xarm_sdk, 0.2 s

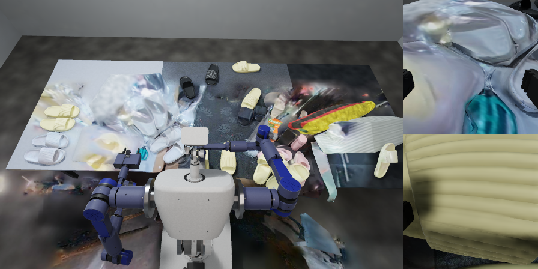R 309 -35 56, 10 -1 -99, 99 -1 10, 82. L 383 437 143, 94 1 -35, 0 -100 -2, 82. Camera -183 -27 1412, 48 0 -88, 1 -100 1
right.set_servo_cartesian([309.4, -34.5, 56.3, 174.0, 0.4, 89.6])
right.set_gripper_position(846)
left.set_servo_cartesian([382.7, 437.2, 142.6, -176.2, -69.2, -3.5])
left.set_gripper_position(850)

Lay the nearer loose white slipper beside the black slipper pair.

right.set_servo_cartesian([307.0, -32.8, 91.6, 173.9, 0.3, 88.3])
right.set_gripper_position(847)
left.set_servo_cartesian([382.7, 437.2, 142.7, -176.1, -69.1, -3.5])
